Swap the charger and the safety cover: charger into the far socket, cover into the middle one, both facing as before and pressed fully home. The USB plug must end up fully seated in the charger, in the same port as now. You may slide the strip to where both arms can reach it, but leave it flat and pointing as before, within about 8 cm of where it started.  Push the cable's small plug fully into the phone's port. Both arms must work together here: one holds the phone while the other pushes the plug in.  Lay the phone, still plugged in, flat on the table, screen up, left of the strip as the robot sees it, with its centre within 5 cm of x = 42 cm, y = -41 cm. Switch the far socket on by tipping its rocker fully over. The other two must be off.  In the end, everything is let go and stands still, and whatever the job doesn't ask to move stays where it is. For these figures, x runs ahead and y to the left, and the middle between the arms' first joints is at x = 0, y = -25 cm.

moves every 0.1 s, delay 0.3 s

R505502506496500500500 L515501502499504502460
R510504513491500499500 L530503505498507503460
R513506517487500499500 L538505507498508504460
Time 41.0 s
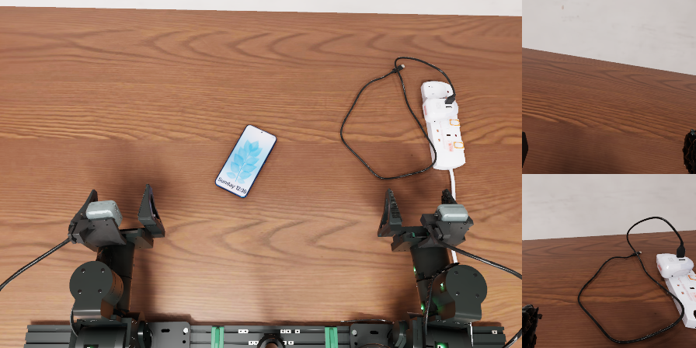C571 R573682305496511599600505504090 L446682304496512599599488505090

R507494512493498499500 L520507505497502504460
R506482514497497498500 L517509505496500505461
R508480517497497497500 L523505507497502505480
R512484521494498497500 L534508507496505506500
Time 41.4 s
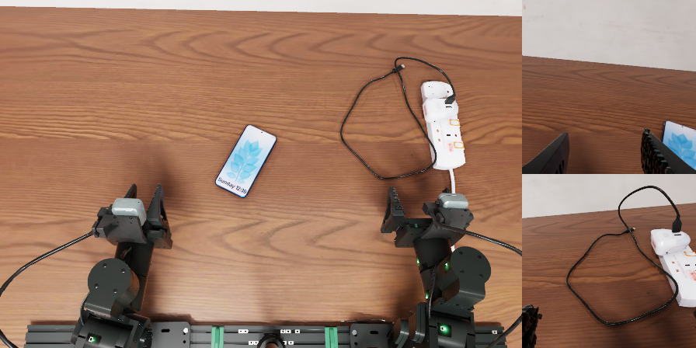C571 R577689309498527596600506501090 L460683306511513599599490490020

R508483516497498497500 L520507505497502506500
R509483517497498497500 L521503506498502505500
R511483519496498497500 L527497508500504505500
R515486522493498497500 L538501508498507506500
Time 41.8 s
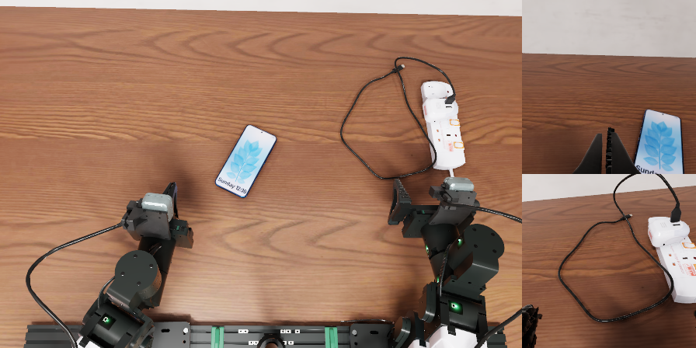C571 R580690313497537593600506501090 L470686307518518597598495483000

R511486517496498497500 L526495507500504505500
R511485518497498497500 L528489509501504503500
R512486520495498497500 L534487511502506503500
R516485525494499497500 L543488512501509504500
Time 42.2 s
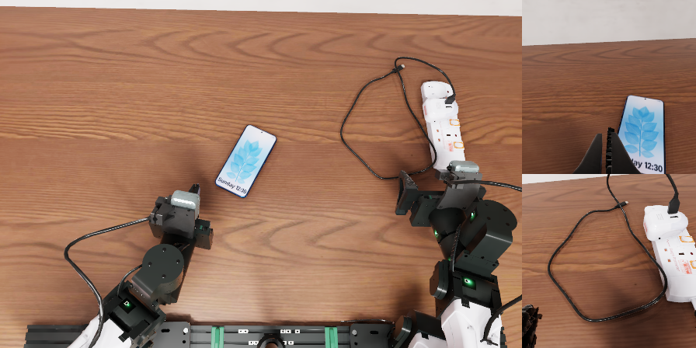C571 R583691317496546589600506501090 L478689308523522595597499476000

R513485519497499497500 L531490509501506503500
R514486519496499497500 L533489509502507503500
R516486521495499497500 L539489510502508503500
R518487526493499496500 L548488511502511503500
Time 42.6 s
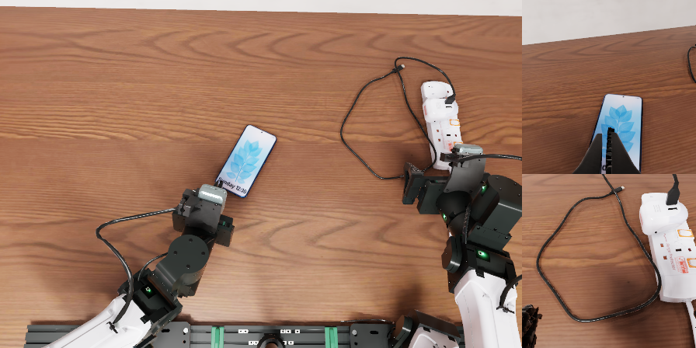C571 R586692321495556583600506501090 L488690310529525592595503469000

R514486520497499496500 L536491508501508502500
R516486520497500496500 L537490508502509502500
R519488521495500496500 L543490509502510502500
R522490526493501496500 L551492509501513503500
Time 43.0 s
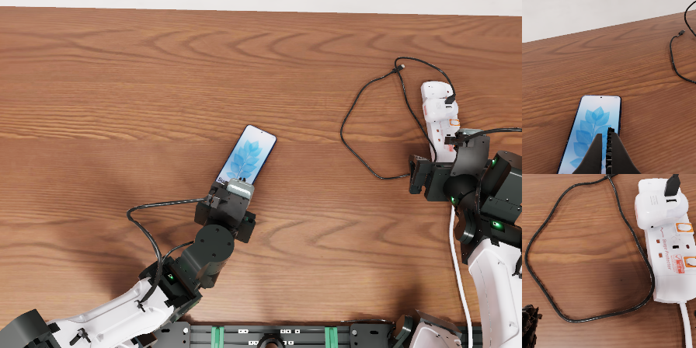C571 R589693326494566575600506502090 L500692312535529589592507461000

R518489521496501495500 L539491507501510501500
R518489520496501495500 L540491506501511501500
R520490521494500496500 L545494507500512502500
R522491526492500496500 L553496507500514504500
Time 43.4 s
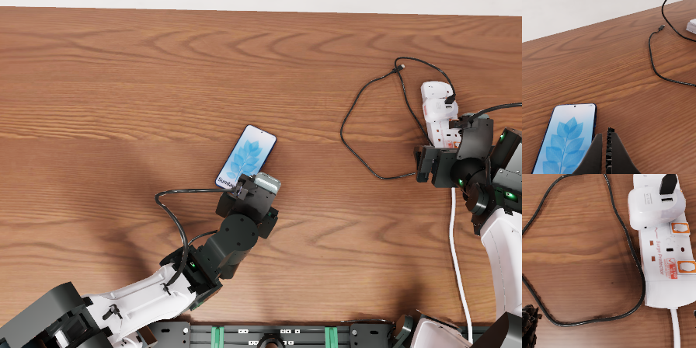C571 R592694330494573568600506502090 L509692314541532586588509454000

R519490521496500496500 L540495505500511503500
R519490521496501495500 L540495505500511503500
R520491521494501495500 L544495506500511503500
R523493526492501495500 L553497507500513503500
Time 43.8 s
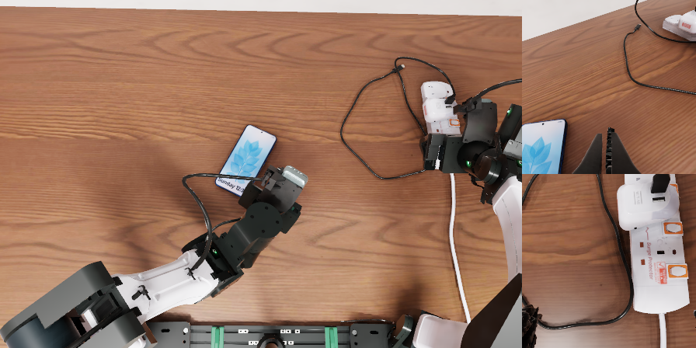C571 R596695335494580559600506502090 L521692316548535581583511446000

R519493521495500496500 L541496504501511502500
R519493521496500496500 L541496504501511502500
R520493522494500496500 L544497505500512503500
R522494525493500496500 L550497506500513503500
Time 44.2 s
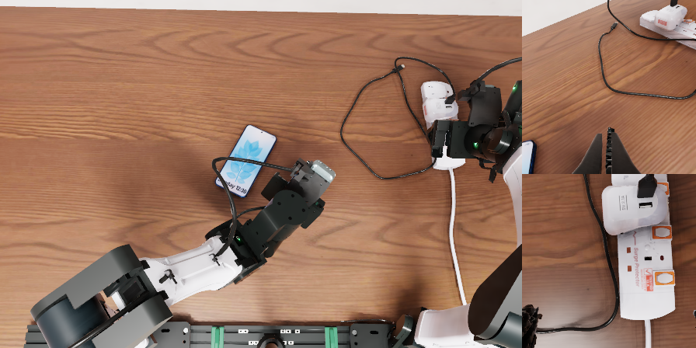C571 R600696340495587549600504502090 L534693318554539574577513437000

R519495521495500496500 L541497504500512502500
R514493514499500496500 L536497502500511502500
R511492510501500496500 L533497502500510502500
R509491508502501497500 L533496502501509501500
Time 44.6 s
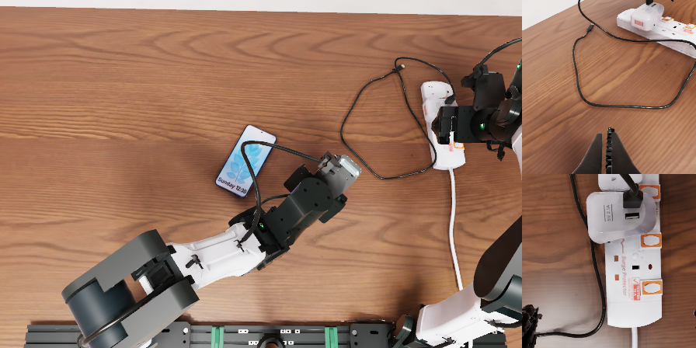C571 R604697344496592539600504502090 L544694320559543568570514430000

R508492508502501498500 L529496502501508501500
R507493507 L526497501501507501500
R507493507 L523497501501506500500
R506495505 L521497501501506500500
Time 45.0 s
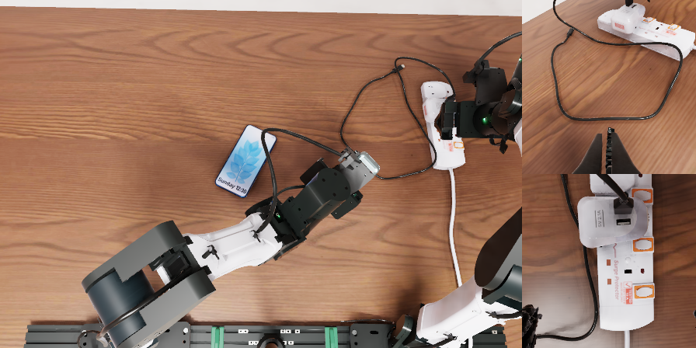C571 R605697345497592539600502502090 L551695321562545564565515426000

R505498503 L520497501501506500500
R503500502 L520497501501506500500
R501500501 L520497501501505500500
L517497501501505500500
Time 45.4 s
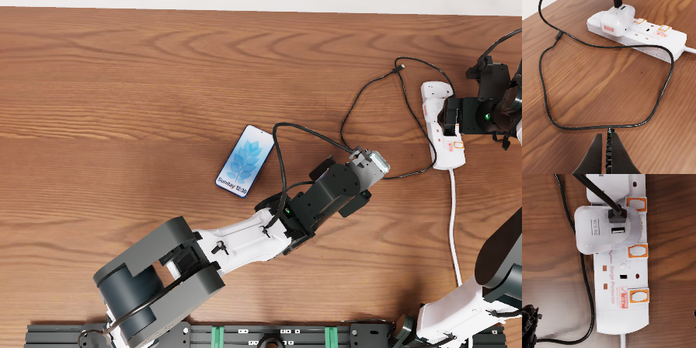C571 R606695347498592540600501501090 L554695321564547561562515423000

L514496500501504500500
L512496500502503500500
L512496501502503499500
L512496501502503499500
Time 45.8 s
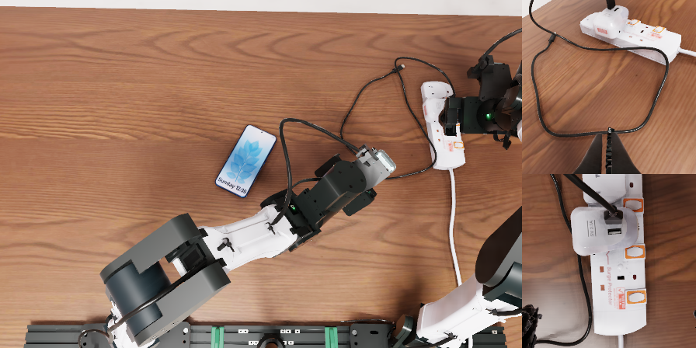C571 R606695347498592540600501501090 L557696321565547559561515422000

L511496501502503499500
L509496500
L506497500
L504498500
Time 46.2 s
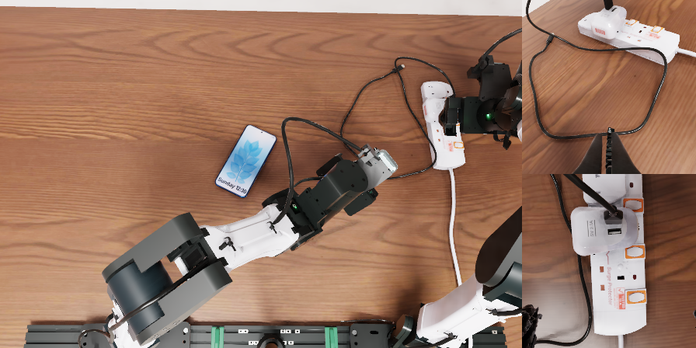C571 R606695347498592540600501501090 L558696322566547559559516421000

hold
hold
hold
hold
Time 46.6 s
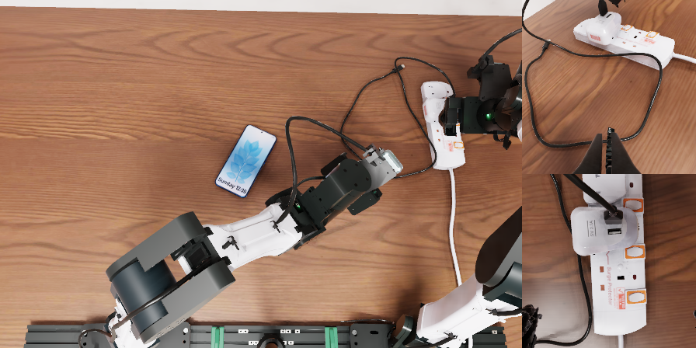C571 R606695347498592540600501501090 L560695321567546558558516420000

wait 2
R499509511492500499500
R498518522484500499500
R498529531479501499500
R494533531478501499500
R496523522486502499500
R498519518491502498500
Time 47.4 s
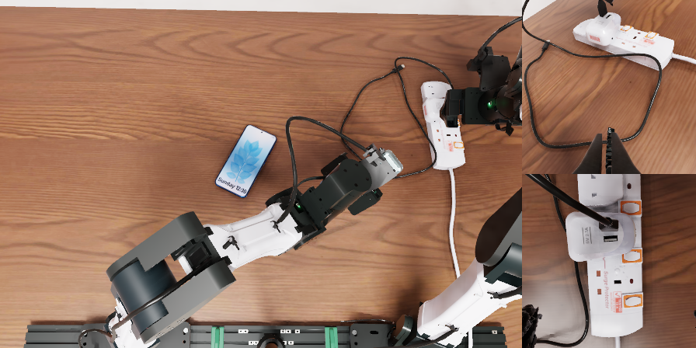C571 R607697351498595530600502502090 L560695321567546558558516420000

R499517512492503498500
R497520511492502498500
R495520506493502499500
R495519503496502500500
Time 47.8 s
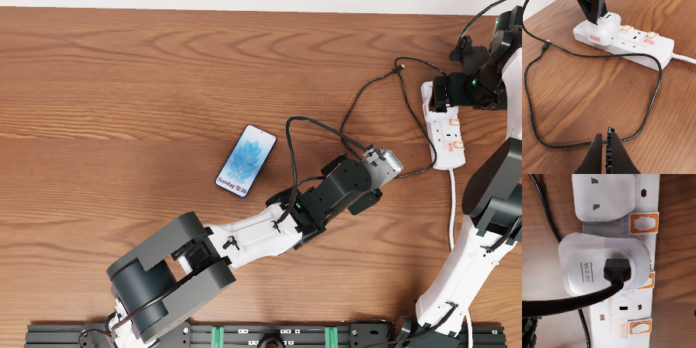C571 R607705359498599513600502502090 L560695321567546558558516420000

R496515501
R495515499
R494519497496501500500
R493522494495501501500
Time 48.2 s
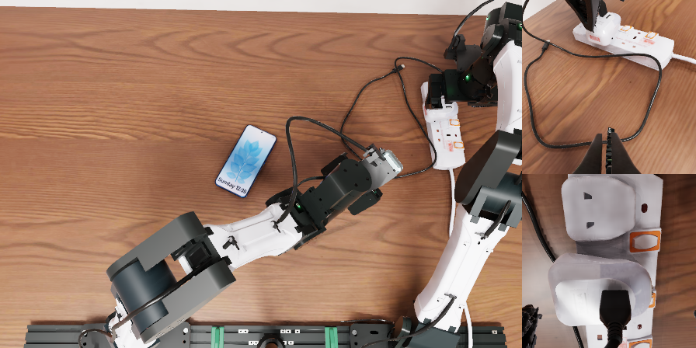C571 R607709362499600510600501501090 L560695321567546558558516420000

R493524493495501501500
R492526492494501501500
R492522492494501502500
R493518493494501501500
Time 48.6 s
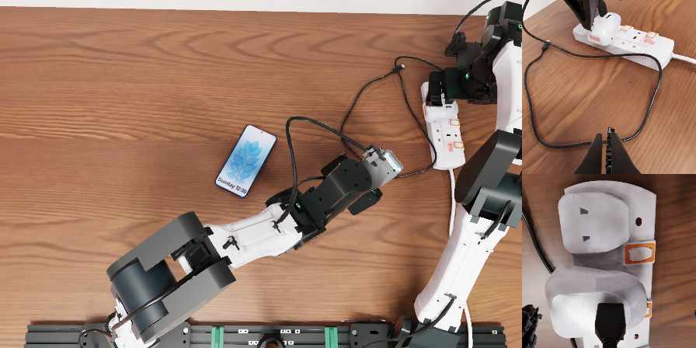C571 R607710363500599512600500501090 L560695321567546558558516420000

R492518493495501501500
R493516493495501501500
R493516493495501501500
R492515492495501501500
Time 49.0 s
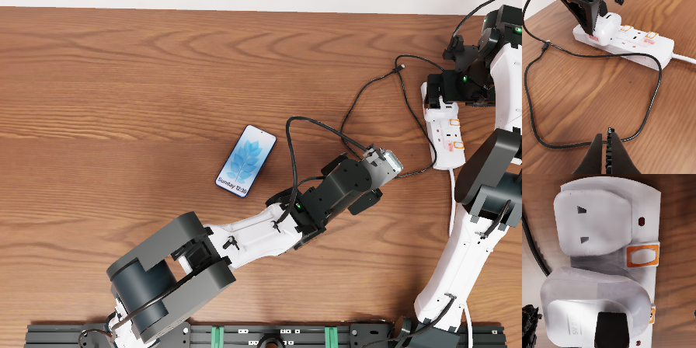C571 R607712363500599511600500501090 L560695321567546558558516420000

R493514493495501501500
R496510495496501501500
R499506497
R501503498
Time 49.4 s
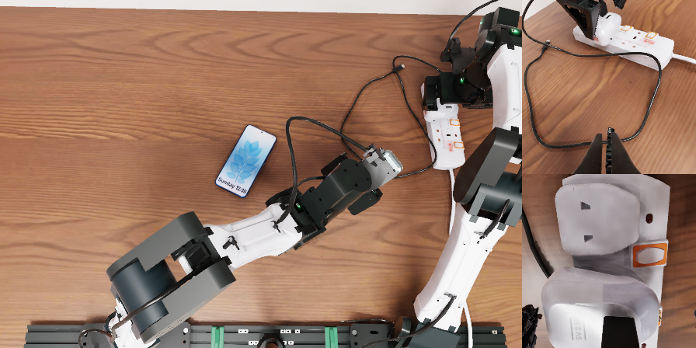C571 R606714362499600508600501501090 L560695321567546558558516420000

R502501499
hold
hold
hold
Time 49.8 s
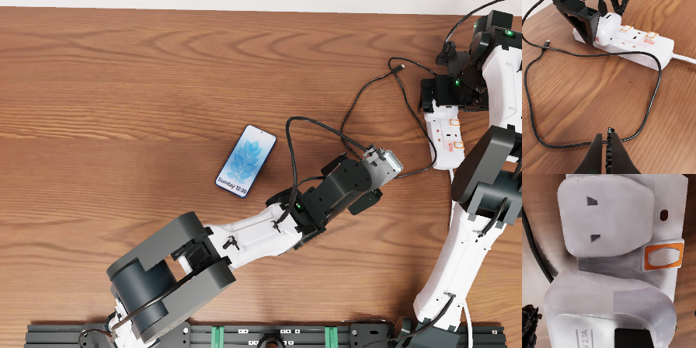C571 R605716362499600507600501500090 L560695321567546558558516420000

hold
R501498501
R501498501501500500460
R501498502501500500460
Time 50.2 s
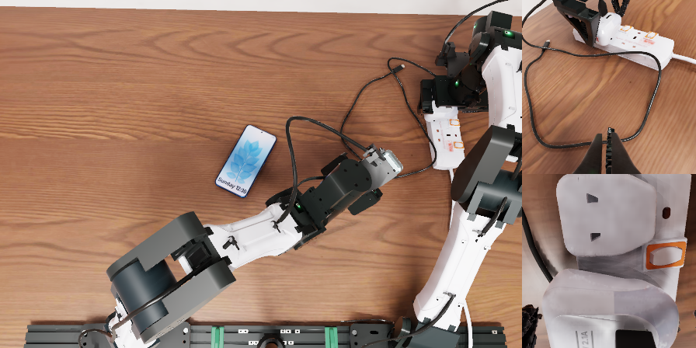C571 R605716361499600506600501500090 L560695321567546558558516420000

R500498501501500500460
R500498501501499500460
R500498501501500500460
hold
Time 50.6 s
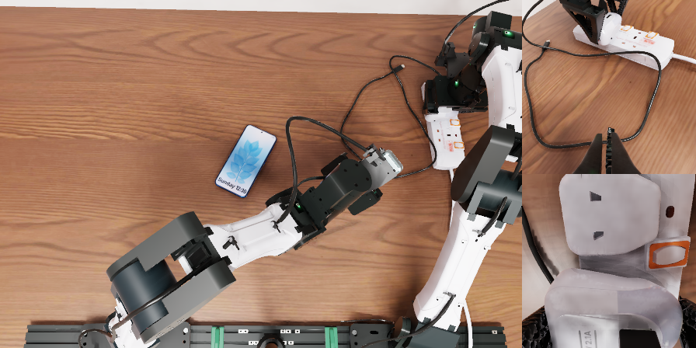C571 R605716361499600506600501500069 L560695321567546558558516420000

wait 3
R500489501
R500480501
R495478496
R491478495504499499490
R488479486504500499490
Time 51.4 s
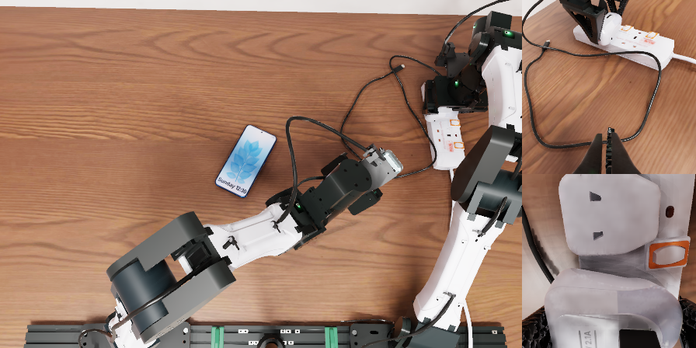C571 R605716360498600505600502500069 L560695321567546558558516420000

R484478480504500499490
R481478479504500499490
R480478480504500499490
R480478480505501499490
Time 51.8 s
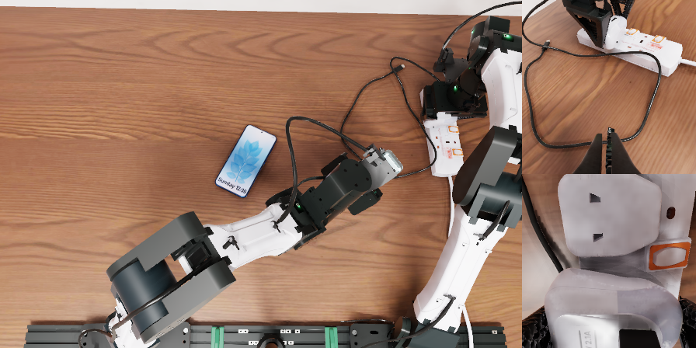C571 R603716356498600503600502500069 L560695321567546558558516420000

R481478480505501499490
R486482485505501500490
R491488490505501500490
R496493496505501500490
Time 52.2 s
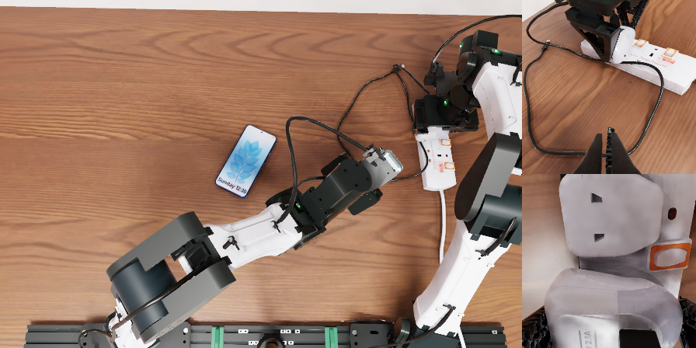C571 R597716348499600502600501501069 L560695321567546558558516420000

R497497496504501500490
R497497497
R497497497
R497497497501500501522
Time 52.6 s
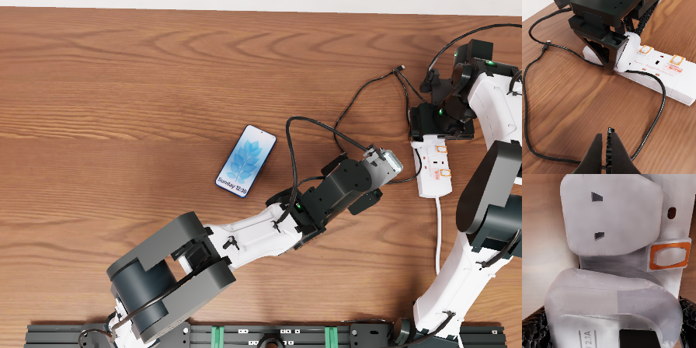C571 R595716345499600505600501501069 L560695321567546558558516420000

R497497497501500501522
R497497497501500501518
R498494501
R498493502
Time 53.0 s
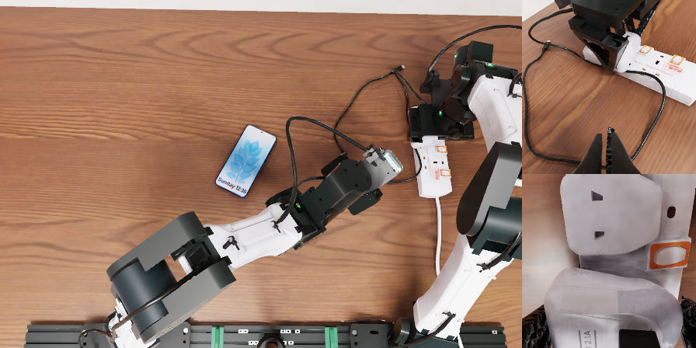C571 R595717344499600505600501500089 L560695321567546558558516420000

R499494502
R499496501 L512503505502502502500
R499498501 L524506509504504503500
L532510511505505505500
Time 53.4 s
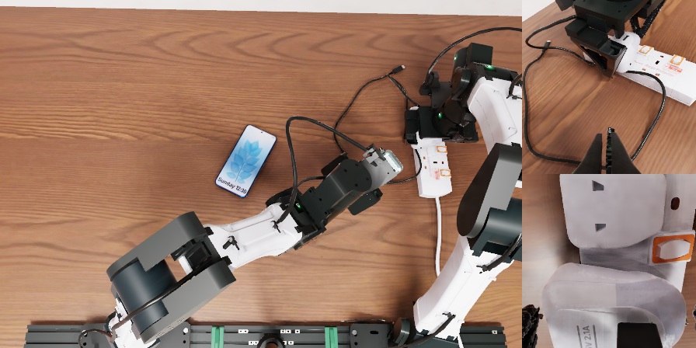C571 R595716344499600506600501500089 L560695321567546558558516420000

L533514510506506507500
R504494507 L533513510506507508500
R509488514 L533512511507507508500
R509490525 L531511510507507507500
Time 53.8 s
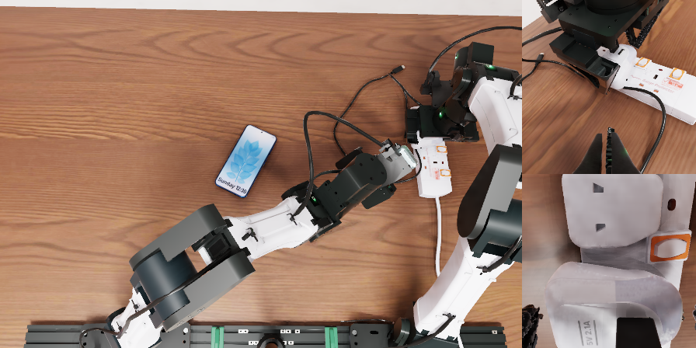C571 R595716344500600506600500500089 L568696325568545558556519419000

R507500531 L527510508506507506500
R504512524 L522510505505506506500
R503515514497500501500 L513508502504505505500
R503513513 L511507501503504504500
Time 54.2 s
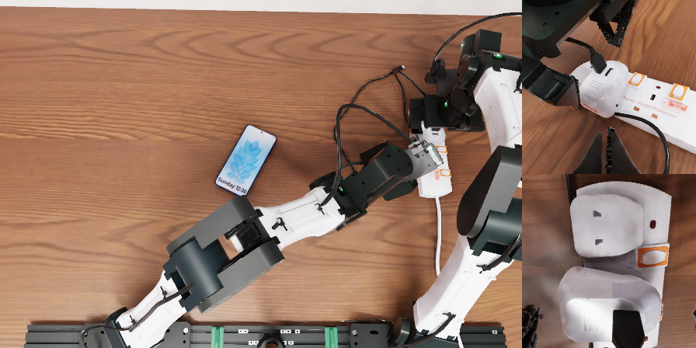C571 R597709351501599510600499500089 L581699330569545556549528417000

R502510514 L510507501502504504500
R502511515 L511508502502504504500
R501512513 L509509501502504504500
R500513511 L509509500502504504500
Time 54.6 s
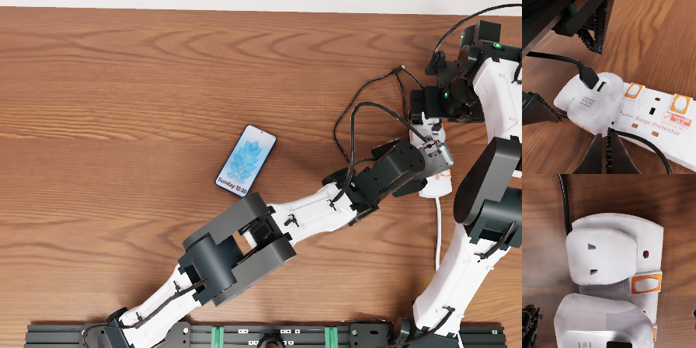C571 R597711354500600509600500500089 L585700331570545556546532417000

R500512511 L508509500501503504500
R500512511 L508508500501503504500
R500513510 L507507500501503503500
R500513507 L504507499501503503500
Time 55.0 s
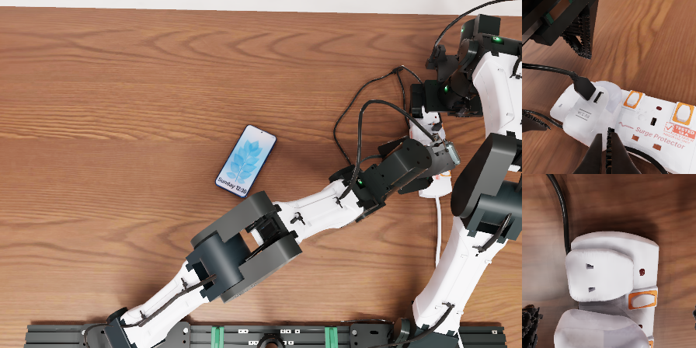C571 R598711357500600509600500500089 L589701332570545555544534417000

R500513505 L502507498501503503500
R500512504 L501507497500502503500
R500512504 L501507497500502502500
R500512503 L500507498
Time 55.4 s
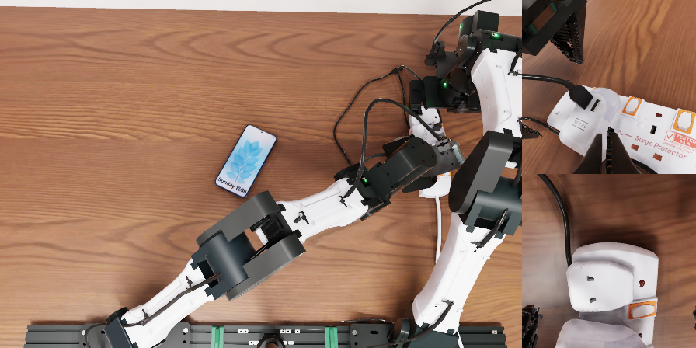C571 R598712359500600509600500500089 L590701333570545555543536417000

R500512503 L500507498
R500511501 L500506498
R500507500 L500504499
R501503500 L499503499
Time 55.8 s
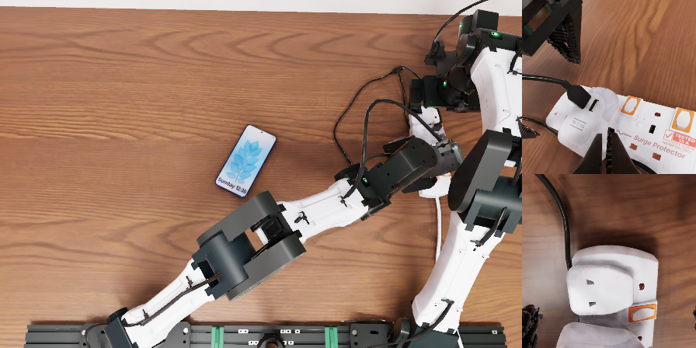C571 R598712359500600509600500500089 L591702333570545555542536417000

R502501500
hold
hold
hold
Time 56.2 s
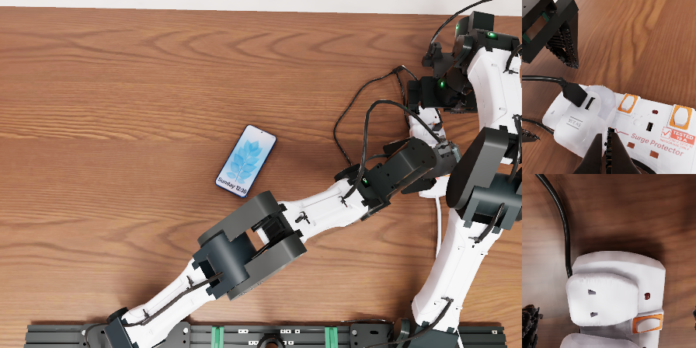C571 R597714360499600507600501500089 L591703332571546554540537416000

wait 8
R497504498500500500477 L503509502
R494508495500500500477 L508515504
R494511493500500500490 L512521506
R493512489 L516519508
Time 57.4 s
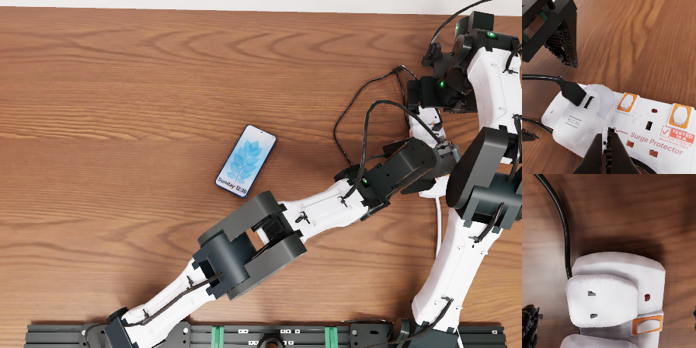C571 R597714360499600508600501500077 L591703332571546554540537416000

R495507490 L518510509502500497500
R498503493 L520504510502500496500
R499502493 L516502508502500496500
R499502493 L511505505502500497500
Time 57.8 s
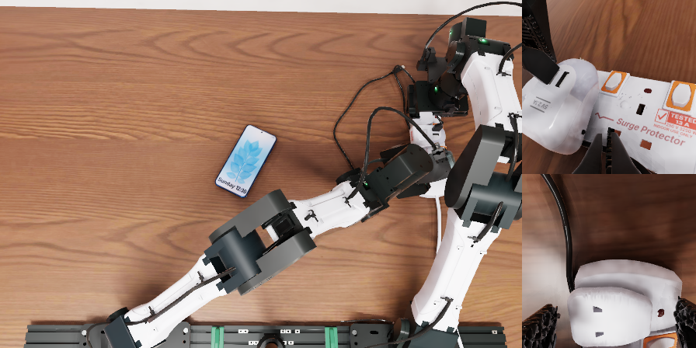C571 R596719360499600508600501501067 L593715333569550553539536415000

R498502492 L504515501500500500500
R498502492 L500524499499500502500
R498502492 L498532497497500504500
R499502492 L495538496496500506500
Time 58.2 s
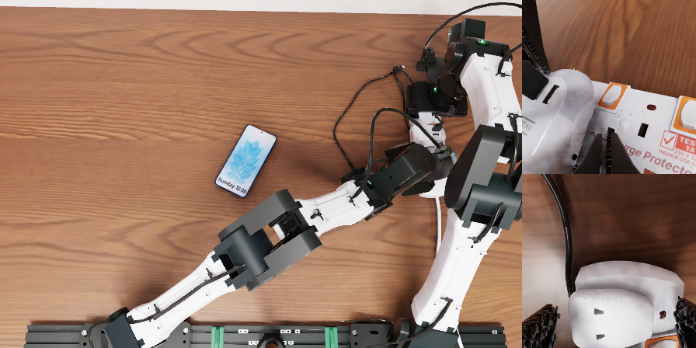C571 R596719360499600509600501501067 L596716335570547554540537416000

R499502492 L494542495496500507500
R498502492 L494542495496500507500
R498502492 L493546494495500508500
R498502492 L492549494495500509500
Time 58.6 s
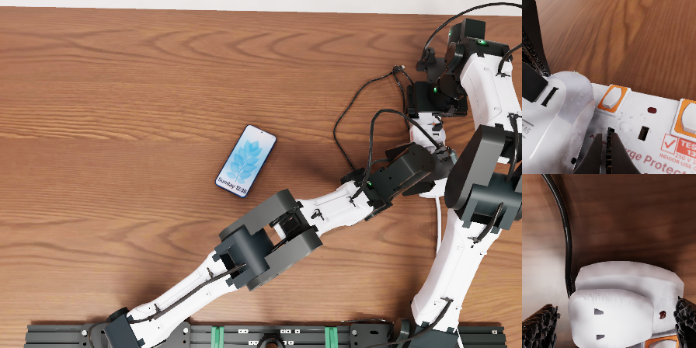C571 R596719360499600509600501501067 L596716335571546554540537416000

R499502493 L491552493495500509500
R499502495 L490554493494500509500
R499502496 L489557492494500510500
R499502496 L488561492494500511500
